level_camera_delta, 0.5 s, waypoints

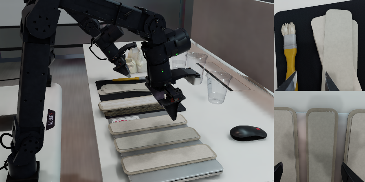R 84 369 716, 23 97 6, 29 -1 -96, 80. L -37 423 1151, 59 81 5, 7 1 -100, 39. Camera 475, 0 40 92, 100 0 0

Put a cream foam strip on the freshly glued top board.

R500500500 L541488457498510544501
